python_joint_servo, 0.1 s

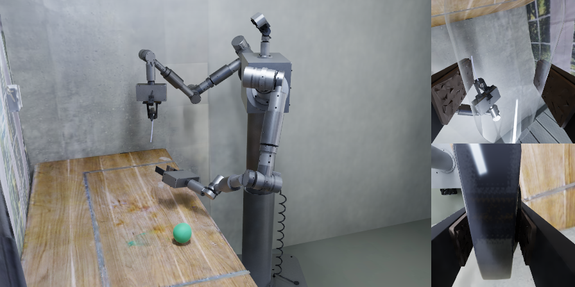R joints 151 -95 -83 -80 21 133 -61, 555 -202 304, 1 0 -100, 100 -1 1, 31. L joints 79 85 -28 -83 -59 -43 -131, 482 99 135, 71 -70 9, 66 70 26, 59. Torso joints 397. Base. Camera 295 1855 899, -3 -94 -34, -100 3 0
right.servo_j([2.637, -1.661, -1.448, -1.399, 0.359, 2.322, -1.066])
right.gripper.move(0.031)
left.servo_j([1.387, 1.487, -0.480, -1.441, -1.035, -0.750, -2.284])
left.gripper.move(0.059)
torso.move(0.397)
base.move(0.000, 0.000, 0.000)

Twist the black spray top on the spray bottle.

right.gripper.move(0.020)
left.servo_j([1.379, 1.487, -0.462, -1.439, -1.072, -0.775, -2.436])
left.gripper.move(0.048)
